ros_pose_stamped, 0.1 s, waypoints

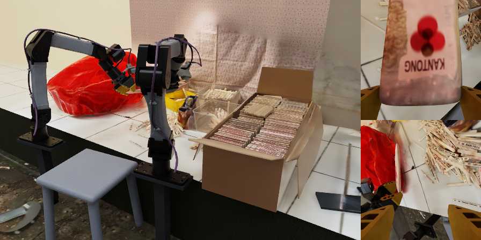R 299 -150 258, 42 56 -71, -38 -60 -70, 61. L 342 62 181, 23 -58 -78, -48 -76 43, 85. Camera -809 -776 614, 83 41 -38, 45 -90 0
right_pose: {position: {x: 0.2986, y: -0.1499, z: 0.2584}, orientation: {x: -0.885, y: 0.270, z: -0.131, w: 0.357}}
right_gripper: {position: 0.0612}
left_pose: {position: {x: 0.3419, y: 0.0624, z: 0.1814}, orientation: {x: 0.920, y: -0.205, z: 0.186, w: 0.276}}
left_gripper: {position: 0.0853}

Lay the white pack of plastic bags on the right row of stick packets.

right_pose: {position: {x: 0.3073, y: -0.1231, z: 0.2722}, orientation: {x: -0.858, y: 0.283, z: -0.162, w: 0.397}}
right_gripper: {position: 0.0604}
left_pose: {position: {x: 0.3216, y: 0.0453, z: 0.2117}, orientation: {x: 0.905, y: -0.218, z: 0.188, w: 0.313}}
left_gripper: {position: 0.0443}
